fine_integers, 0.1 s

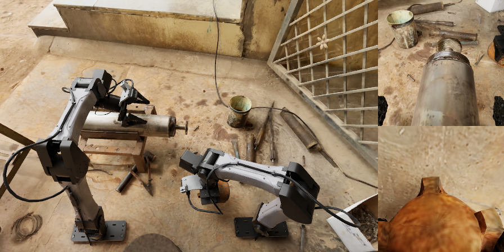R 121 -108 88, -2 -3 -100, 100 10 -2, 89. L 364 122 282, -3 -90 -43, -100 3 0, 93. Camera -151 -36 938, 56 -1 -83, -2 -100 -1
12128,-10804,8846,21071,23222,-498,8901,36372,12209,28175,15013,-15430,9513,9323

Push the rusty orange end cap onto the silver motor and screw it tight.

12724,-9681,10530,21249,23631,1152,8195,36378,12217,28199,15014,-15433,9518,9397
